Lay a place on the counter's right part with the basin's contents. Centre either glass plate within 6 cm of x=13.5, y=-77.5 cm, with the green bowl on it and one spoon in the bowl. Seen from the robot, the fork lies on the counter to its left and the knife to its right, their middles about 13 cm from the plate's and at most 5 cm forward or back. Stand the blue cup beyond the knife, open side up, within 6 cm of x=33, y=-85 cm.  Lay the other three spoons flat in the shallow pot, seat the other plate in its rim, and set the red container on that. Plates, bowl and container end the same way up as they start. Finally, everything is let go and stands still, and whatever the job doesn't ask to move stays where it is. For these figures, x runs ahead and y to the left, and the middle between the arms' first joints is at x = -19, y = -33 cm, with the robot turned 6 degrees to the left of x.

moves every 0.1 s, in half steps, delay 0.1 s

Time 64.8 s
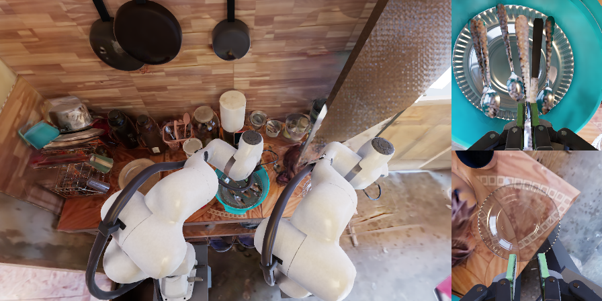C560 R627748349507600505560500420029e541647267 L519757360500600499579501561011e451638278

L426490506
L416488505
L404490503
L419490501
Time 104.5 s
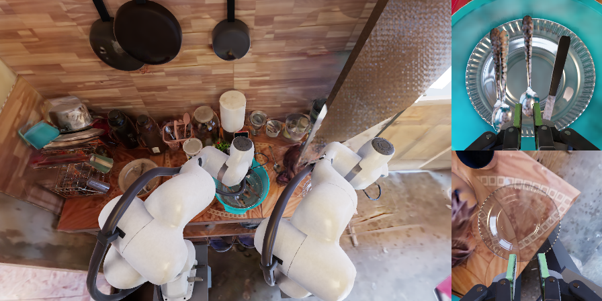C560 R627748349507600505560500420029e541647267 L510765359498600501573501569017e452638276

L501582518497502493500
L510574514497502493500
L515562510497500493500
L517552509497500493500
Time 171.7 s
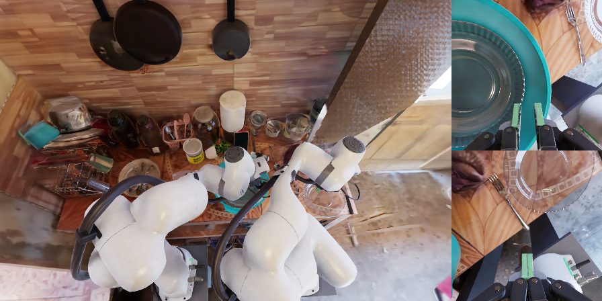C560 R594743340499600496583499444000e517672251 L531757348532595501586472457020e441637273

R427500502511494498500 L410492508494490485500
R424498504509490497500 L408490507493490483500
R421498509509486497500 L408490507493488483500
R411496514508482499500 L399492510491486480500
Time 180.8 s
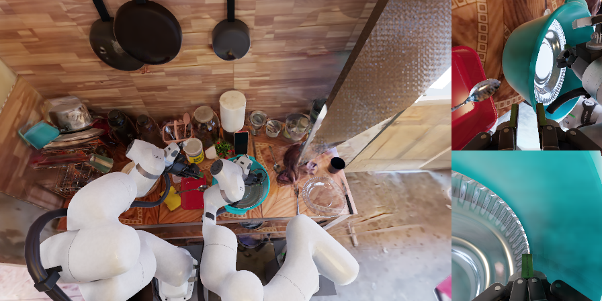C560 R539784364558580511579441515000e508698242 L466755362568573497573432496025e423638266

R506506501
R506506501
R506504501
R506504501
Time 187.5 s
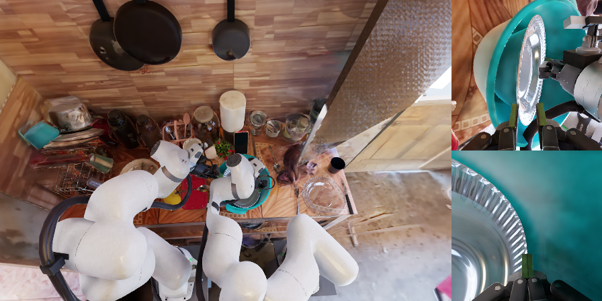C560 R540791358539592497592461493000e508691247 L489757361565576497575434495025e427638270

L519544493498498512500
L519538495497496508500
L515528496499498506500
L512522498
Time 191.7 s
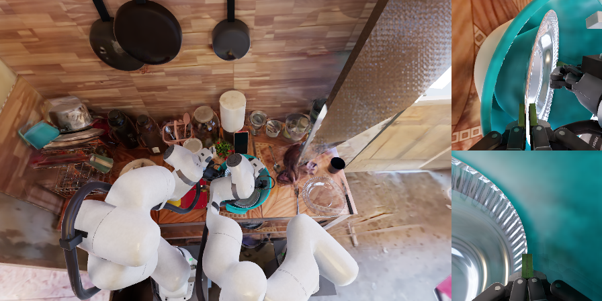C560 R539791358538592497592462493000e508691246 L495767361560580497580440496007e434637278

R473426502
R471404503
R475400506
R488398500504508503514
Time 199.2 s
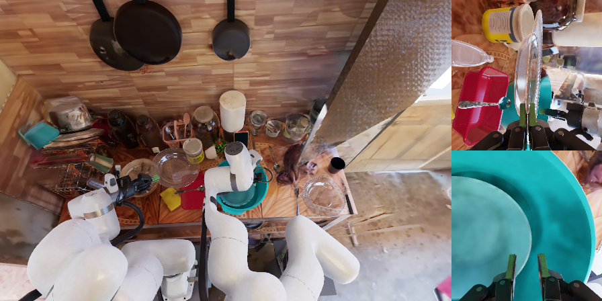C560 R527771358524597498597476494030e515682242 L416748358570542558533409526005e423642246

R500508502 L423534489505466495494
R502506502 L423542489505466495494
R502504500 L423548489505468497494
L422552491505468497494
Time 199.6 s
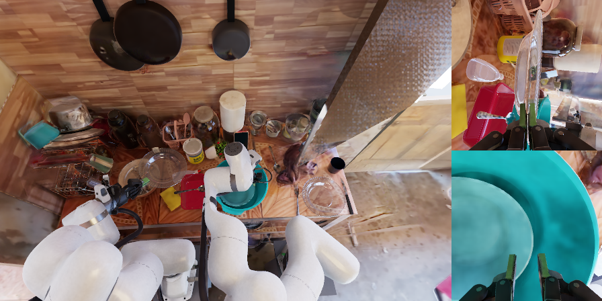C560 R526772358524597498597476494030e515682242 L403752357559538571525408529005e421642248

R504500501 L422554495505470497494e474484599
R504500501 L419556499502470498494e476482634
R506498499 L419554499502472498494
R506498499 L417556497502474498494
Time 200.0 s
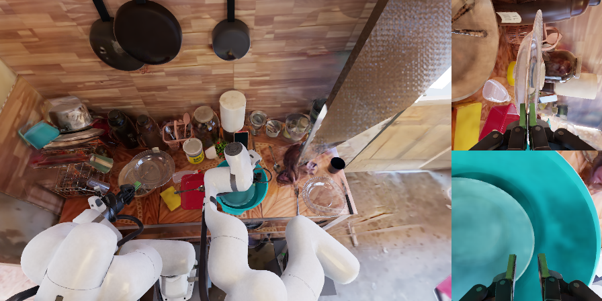C560 R526772359524597498597476494030e515681243 L391759356544534583517406530005e418641259

R504498499 L416558494502474500494e518526809
L412566492498474502494e507550789
L425588488496480501494
L450596484496488497494
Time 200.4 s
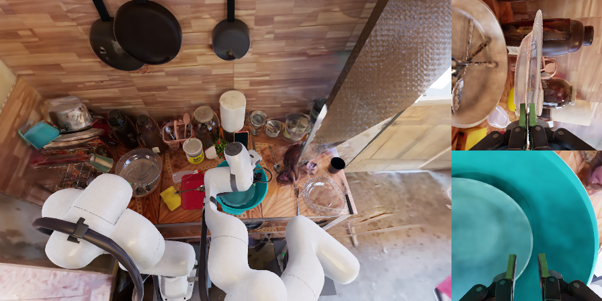C560 R527772359524597498597475495030e515681243 L378764357529529591511404527005e418642290

L470590485501492494494
L482574487503496494494
L491558492505498495494
L499542496505502495494
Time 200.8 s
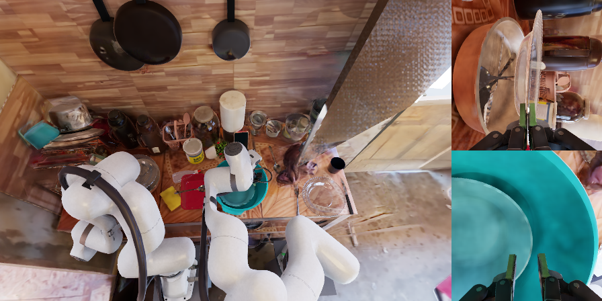C560 R527772359525597498597475495030e515681243 L371777355523530592509405529005e413653314

L504530499507502495494
L508520499507504493494
L511510498507502495494e475518506
L511508498505502495494e477514502
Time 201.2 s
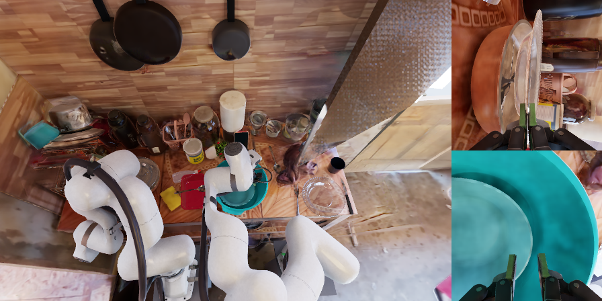C560 R527772359525597498597475494030e515681243 L370783355523530593509404528005e409660320

L511508498505502495494
L511512498503502494494
L511516496
L513514496
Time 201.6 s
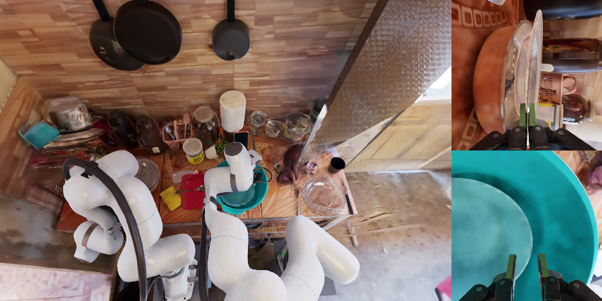C560 R527772359525597498597475494030e515681243 L370784355523528593508404527005e407661321

L513512494
L513508494
L513508494
L513506494
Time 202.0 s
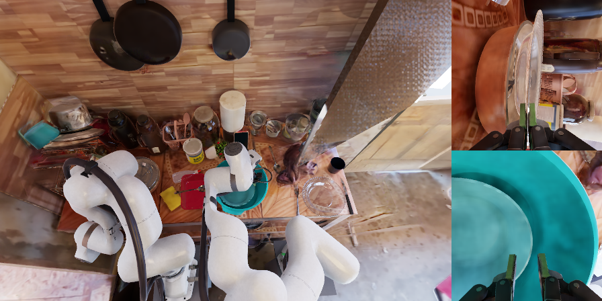C560 R527772359525597498597475494030e515681243 L370784355523527593508404526005e406663322

L513506494
L513506494
L513506494
L511504496
L509502497
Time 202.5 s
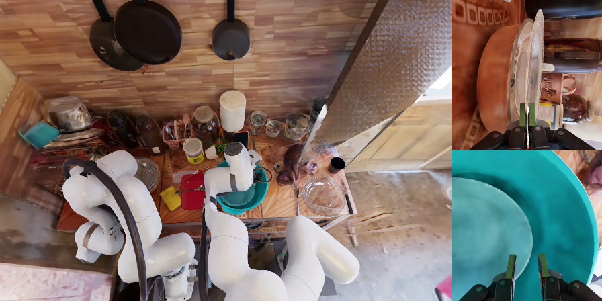C560 R527772359525597498597475495030e515681243 L371785355523527593506404526005e405663322

L507500497
L507498497
L504498499
hold
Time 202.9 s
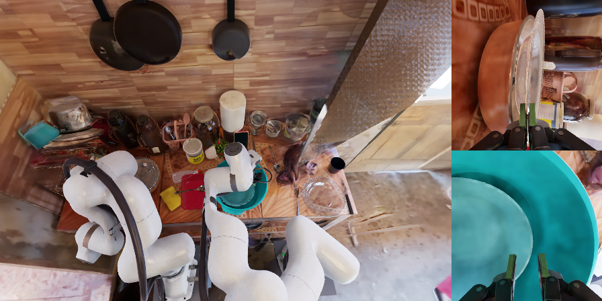C560 R527772359525597498597475495030e515681243 L372786355524527593506404526005e405664323

hold
hold
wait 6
R506520501 L498492502498500502514
R510540502 L499486504495500503511
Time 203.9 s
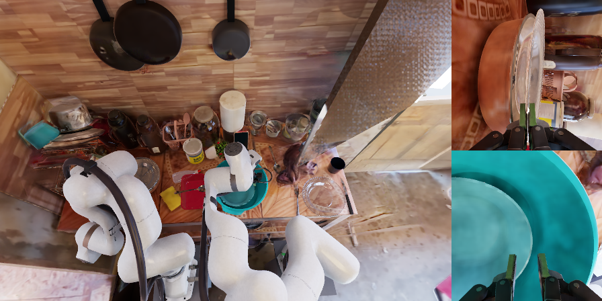C560 R527772358525597498597475494030e515681243 L372786355525527593506404526005e405663322

R514560500 L499486504495500503511
R513574504 L497492504493498503500
R513578508 L500496502486498502500
R514576512 L502500500477496504500
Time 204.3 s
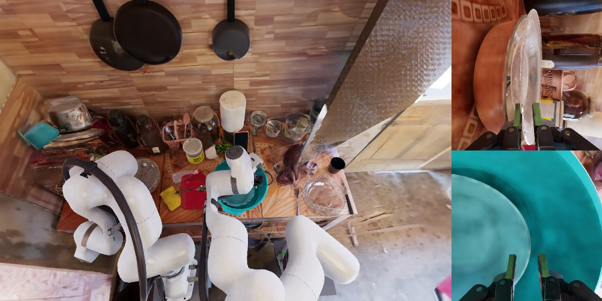C560 R529778357526597498596474494030e514682243 L371784355525528592509404527016e407661321

R512570514501496504500 L504498503465496506507
R512566514501496506500 L506492503456494507507
R506548513501496506500 L506494503450492508510
R502532512 L506496499448490508500
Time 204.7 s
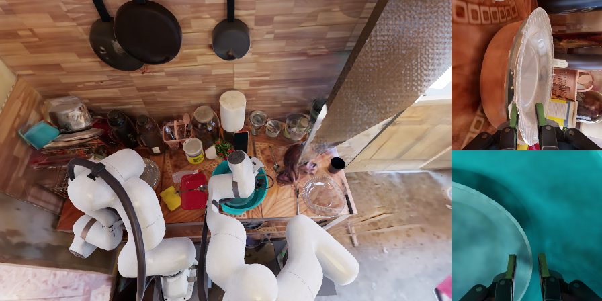C560 R531787357526596498596474494030e512684245 L371785355525544586515410542024e415655317

R498520512 L508494499452490506508
R494514511 L507496495455490505500e535432370
R497512508 L506484489465494502500e503442357
R497508504 L503474480475498502500
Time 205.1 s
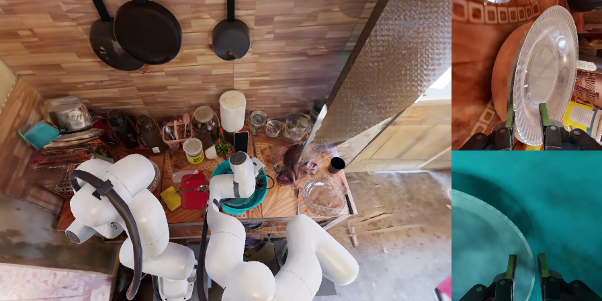C560 R532789358525597499597475495030e511685246 L371785354521567572522426563032e425645305

R498506502 L500456476488500498500
L499448480497500495500
L502444488505500493500e430496272
L502446502513496492500
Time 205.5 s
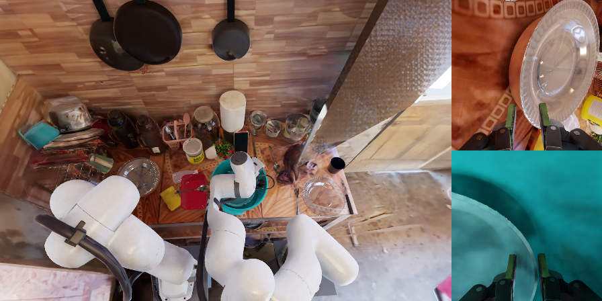C560 R532790358524597499597476495030e511684247 L370783348522577560528436572032e421640283

L497452504511494496500
L500466500505496497500
L502476498
L503482496499496496500
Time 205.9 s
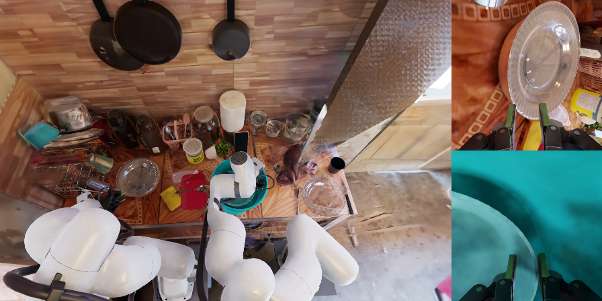C560 R531790358524597498597476495030e511684247 L369776347525573564530432567032e416640264

L503486494497496495500
L503486492497496495500
L503486492497496493500
L505490497497494493500
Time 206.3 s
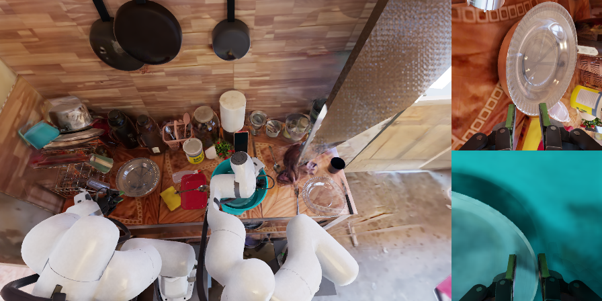C560 R531790358524597498597476495030e511684247 L368773346525574563532432566032e417640259

L508494499499494492500
L512498502497494491500
L513500504497494491500
L513500504497494491500
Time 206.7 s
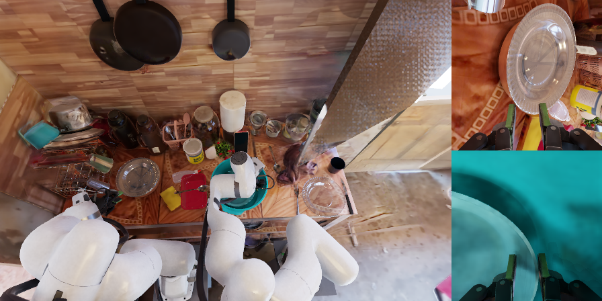C560 R531790358524597498597476495030e511684247 L367772345525574563533432566032e418641258

L512500504497492491500
L510500502499494494500
L506500501499496496500
hold
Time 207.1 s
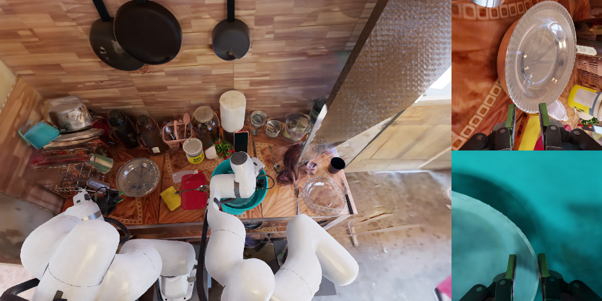C560 R531790358524597498597476495030e511684247 L368772346526574563529432567032e418641257

hold
hold
hold
hold
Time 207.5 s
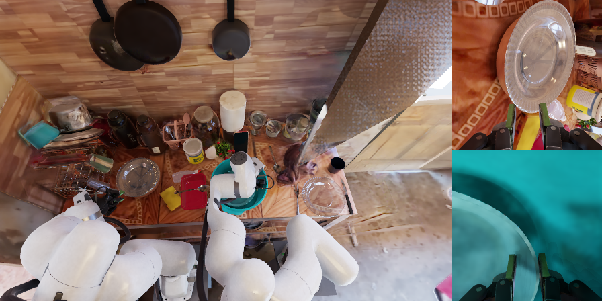C560 R531790358524597498597476495030e511684247 L369772346526573563528432568032e418641257

R504498501500500498470
R508496499500500498470
R508496499500500498474
R508496499500500498478
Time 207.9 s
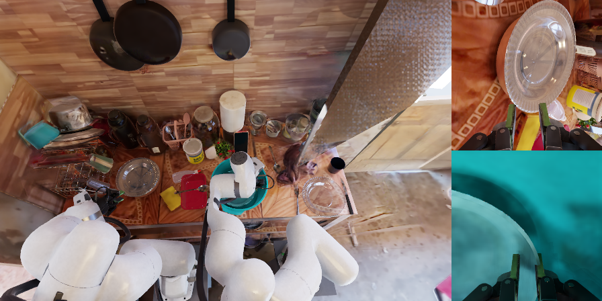C560 R531790358523597499597476495021e511684247 L369772346526573563528432568032e418641257

R514480498500500498478
R520462499500500498478
R521440497501502508490
R520428489499504516480
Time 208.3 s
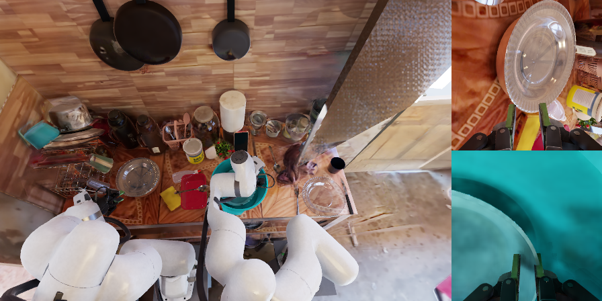C560 R532787360523597500597477495019e511683247 L369772346526573563528432568032e418641257

R517408481497504528482
R512392474496504538485
R511376469493502531489
R509368467491500521494
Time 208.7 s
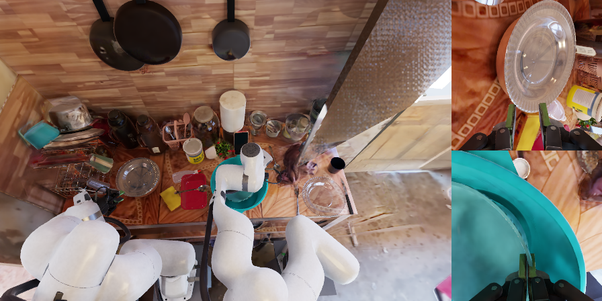C560 R533772362511599504599489491005e516679244 L369772346526573563528432568032e418641257

R503384470490498511495
R498400473491496507495e535470481
R495436479491496503495e524478490
R495464481492498501495
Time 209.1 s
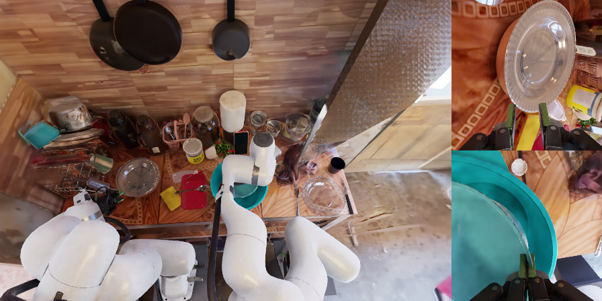C560 R535755361505600503600495492005e521674240 L369772346526573563528432568032e418641257

R495486481492500501495
R495494481492502501495
R495494481491502503495
R495494481491502503495
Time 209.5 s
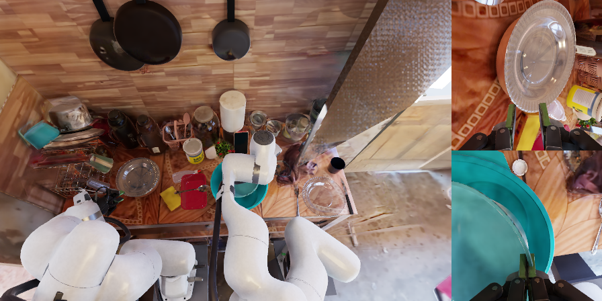C560 R535753360505600503600495493005e522674239 L369772346526573563528432568032e418641257

R494494485493500503495
R495496491
R495498495
hold
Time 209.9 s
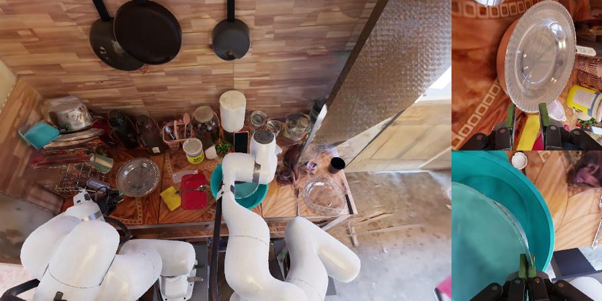C560 R534752359505600500600495492005e523673239 L369772346526573563528432568032e418641257

hold
hold
hold
hold
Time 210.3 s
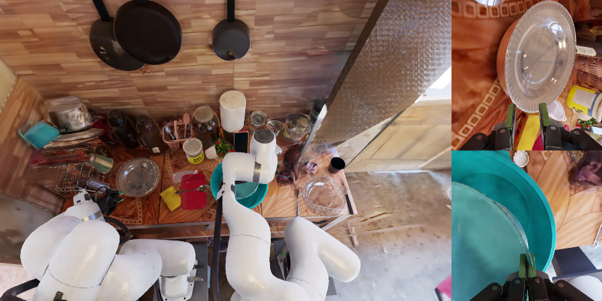C560 R534752358504600499600496493005e523672240 L369772346526573563528432568032e418641257

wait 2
R524482490502512500495
R546464477502522502495
R580442458503534505495
R606430444505542507495
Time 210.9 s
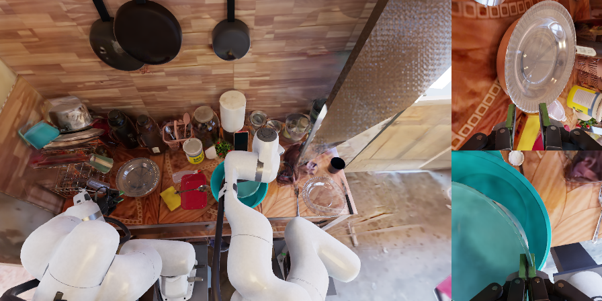C560 R537749357503600498599497486005e524672239 L369772346526573563528432568032e418641257

R613446443507534507495
R608464447509526510495
R601482454509518510495
R575494464507510507495
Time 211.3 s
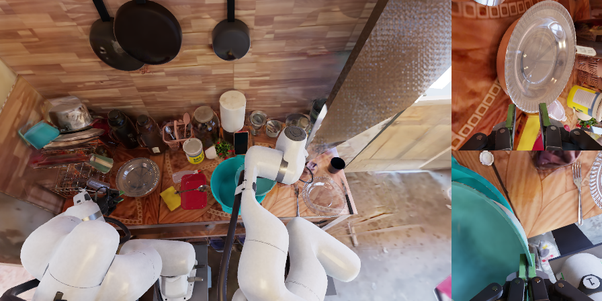C560 R552740351497600498595503469005e526673236 L369772346526573563528432568032e418641257

R576504470509500510495
R581510475508494511495
R595514475510490514495
R580514483510492512495
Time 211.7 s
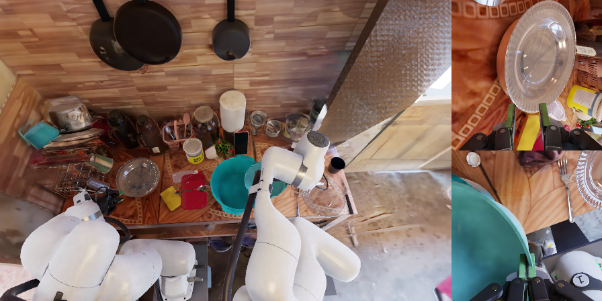C560 R563739346491600500594509467005e526673234 L369772346526573563529432568032e418641257

R583518487510490512495
R585522490510490512495
R597526491512488514495
R580524497510490512495
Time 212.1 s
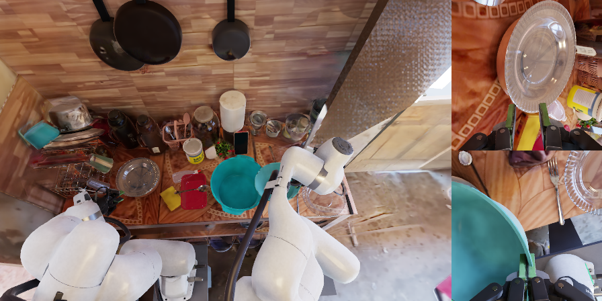C560 R575740343484599502594516469005e526671238 L369772346526573563529432568032e418641257

R581528501510490512495
R585532504509490510495
R593536503509490510495
R578532505507492509495
